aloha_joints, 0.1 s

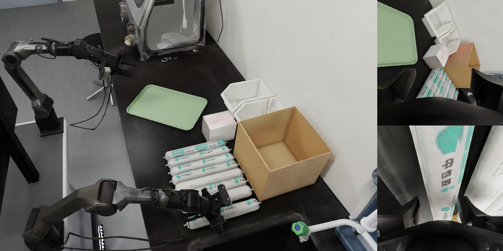R joints -13 146 -124 20 44 -21, 614 -396 38, 58 10 -81, 1 99 13, 52. L joints -13 79 -72 -2 26 113, 422 201 330, 85 -20 -48, 35 -46 82, 75. Camera 336 -886 1039, 21 68 -70, 96 -29 0
[-0.229, 1.378, -1.251, -0.030, 0.450, 1.969, 0.85, -0.229, 2.547, -2.167, 0.357, 0.760, -0.374, 0.59]

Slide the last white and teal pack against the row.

[-0.229, 1.378, -1.251, -0.030, 0.450, 1.969, 0.85, -0.291, 2.623, -2.279, 0.633, 0.882, -0.483, 0.60]
